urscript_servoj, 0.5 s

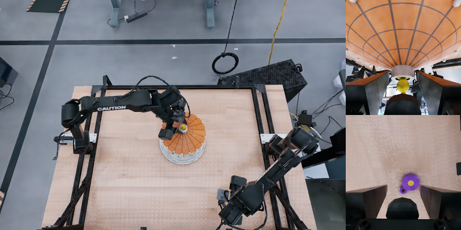R joints 46 106 71 -54 0 61, -235 -233 61, 0 0 -100, -97 25 0, 53. L joints 14 105 90 -38 22 29, 48 -18 202, -23 -61 -76, 93 -36 1, 45. Camera -265 1 1040, 41 3 -91, 1 -100 -2
servoj([0.7950, 1.8557, 1.2319, -0.9454, -0.0014, 1.0634]) # right
rq_move(85) # right
servoj([0.2445, 1.8408, 1.5657, -0.6705, 0.3850, 0.5058]) # left
rq_move(111) # left

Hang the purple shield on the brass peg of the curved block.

servoj([0.7899, 1.9412, 1.2611, -0.8828, -0.0060, 1.0135]) # right
rq_move(83) # right
servoj([0.2557, 1.8152, 1.5687, -0.7056, 0.3933, 0.5123]) # left
rq_move(108) # left
